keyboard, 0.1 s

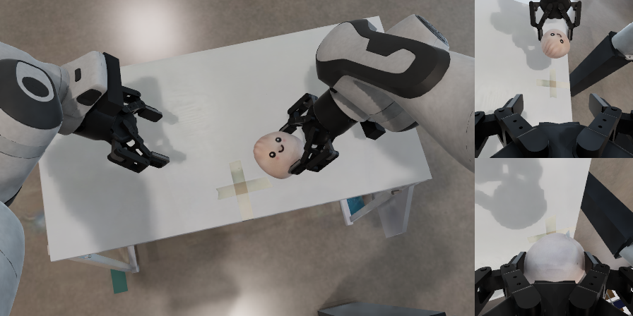R 95 887 248, -58 73 -36, 20 -30 -93, 71. L -130 775 239, 67 74 -8, 20 -29 -93, 85. Camera 1002, 0 97 26, 100 0 0

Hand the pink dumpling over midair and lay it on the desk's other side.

R> d21 f8 w2 x40
